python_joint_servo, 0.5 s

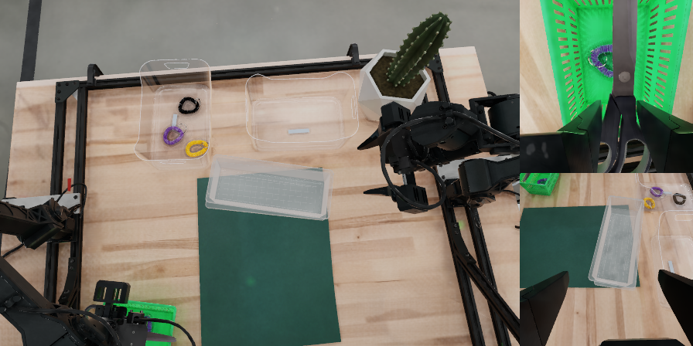R joints -2 57 60 -51 -1 -1, 10 -192 257, 1 68 -73, 100 -2 -1, 80. L joints -55 94 62 -58 1 -46, -232 316 87, -1 2 -100, -98 18 1, 29. Camera -197 16 966, 29 -2 -96, -9 -100 -1
right.servo_j([-0.043, 0.992, 1.042, -0.890, -0.022, -0.017])
right.gripper.move(0.080)
left.servo_j([-0.963, 1.638, 1.075, -1.009, 0.024, -0.804])
left.gripper.move(0.029)

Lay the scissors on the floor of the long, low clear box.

left.servo_j([-0.626, 1.612, 1.175, -1.127, 0.017, -0.480])
left.gripper.move(0.000)
